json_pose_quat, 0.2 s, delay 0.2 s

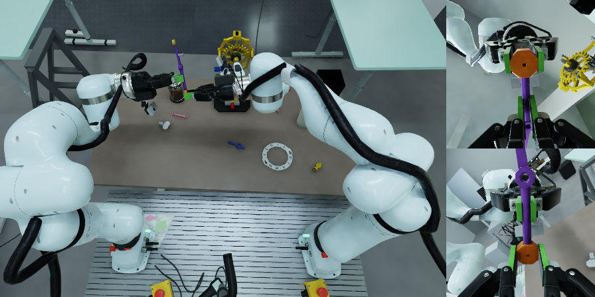R 425 159 326, -6 99 -15, 82 -3 -57, 32. L 459 185 373, 7 -99 14, 82 -2 -58, 10. Camera -143 27 1050, 44 0 -90, 3 -100 1
{"right": {"position": [0.425, 0.159, 0.326], "rotation": [0.589, -0.662, -0.369, -0.280], "gripper": 0.032}, "left": {"position": [0.459, 0.185, 0.373], "rotation": [0.368, 0.280, 0.594, -0.658], "gripper": 0.010}}

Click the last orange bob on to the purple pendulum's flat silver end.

{"right": {"position": [0.426, 0.157, 0.326], "rotation": [0.590, -0.661, -0.370, -0.280], "gripper": 0.044}, "left": {"position": [0.458, 0.184, 0.372], "rotation": [0.366, 0.281, 0.594, -0.659], "gripper": 0.000}}
